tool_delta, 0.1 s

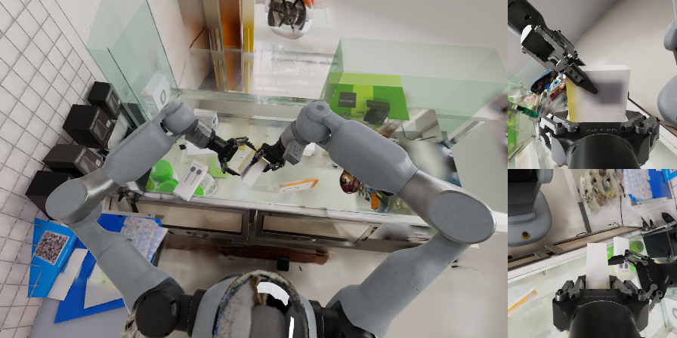R 18 791 394, -51 86 -1, -79 -47 38, 37. L -1 826 425, 75 64 -18, -57 49 -66, 102. Camera 1038, 1 90 44, 100 -1 0

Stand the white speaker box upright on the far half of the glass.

R501500500500500500463 L499500506499501499500
